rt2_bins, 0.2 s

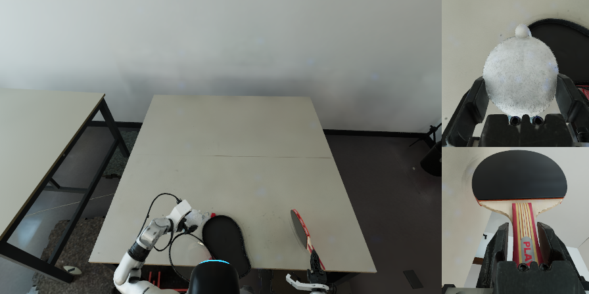R 205 -363 101, 99 -12 -3, 5 21 98, 35. L 324 118 135, 46 -58 -68, -76 -65 3, 70. Camera -73 -16 1034, 67 1 -74, 1 -100 -1

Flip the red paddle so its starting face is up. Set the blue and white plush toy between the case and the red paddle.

0 129 128 128 79 134 130 255 124 112 127 128 128 125 168
